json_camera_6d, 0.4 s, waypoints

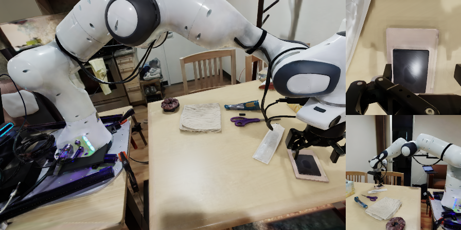R 415 132 501, 18 83 53, 94 2 -35, 88. Camera 471, -17 -83 -53
{"arm": {"position": [0.415, 0.132, 0.501], "rotation": [0.294, -0.560, 0.774, 0.938, 0.015, -0.345], "gripper": 0.088}}

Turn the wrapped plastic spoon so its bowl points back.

{"arm": {"position": [0.353, 0.041, 0.533], "rotation": [0.530, -0.532, 0.661, 0.833, 0.181, -0.522], "gripper": 0.068}}
